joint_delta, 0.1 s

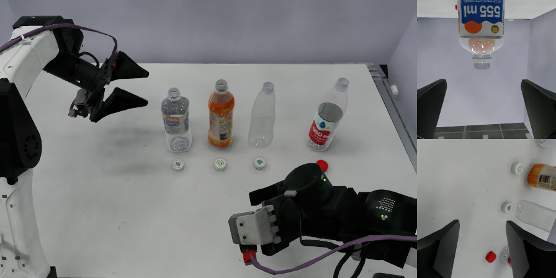R joints 56 51 36 -30 1 -61, 180 -111 128, 42 56 -72, 76 22 61, 56. L joints 1 125 117 -80 50 -95, 435 160 205, 5 -76 -64, 100 7 -1, 91. Camera -115 4 709, 63 0 -78, 0 -100 0

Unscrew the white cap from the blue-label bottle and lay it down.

R497510489511488501501 L506523521486515508501
